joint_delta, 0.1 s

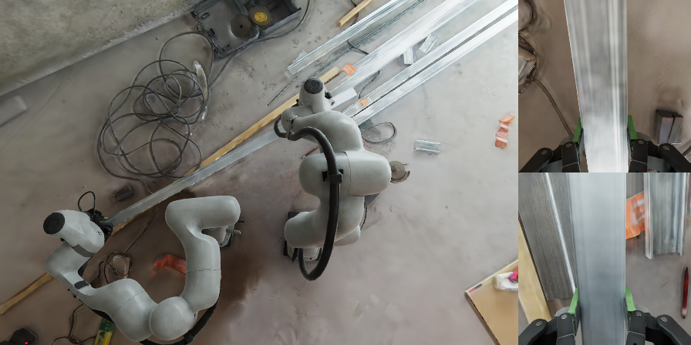R joints 12 14 -2 -136 -8 151 70, 508 -134 81, 4 -8 -100, -78 -62 2, 49. L joints 13 -76 87 -141 84 100 -73, -120 658 121, -6 6 -100, 79 61 -2, 49. Camera 21 14 1303, 16 2 -99, 15 -99 0

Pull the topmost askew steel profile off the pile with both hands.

R543448500439455518589481 L466491535574515517538480
